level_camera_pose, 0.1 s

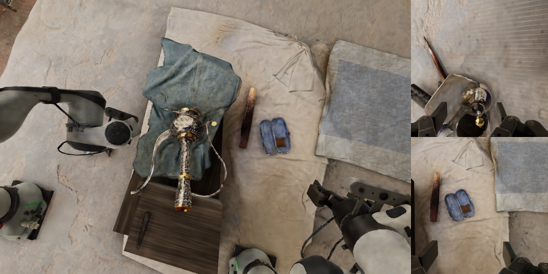R 332 653 -23, 14 89 44, 96 -2 -27, 87. L -390 1000 174, -39 91 13, 88 41 -24, 70. Camera 1045, 0 99 17, 100 0 0
R583663244514589544596498473087 L403750293461591513588541476070

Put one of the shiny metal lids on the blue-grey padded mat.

R583663244514589544596498473088 L403754294461591513588541476070
